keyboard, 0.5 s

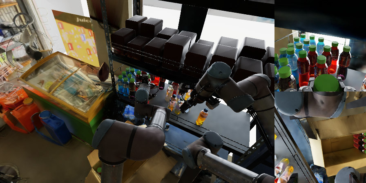R 274 621 546, -14 96 23, -84 1 -55, 88. L 70 729 891, 14 44 89, 99 0 -16, 41. Camera 1055, 0 67 74, 100 0 0

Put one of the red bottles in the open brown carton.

L> a68 f98 s61 q20 x39
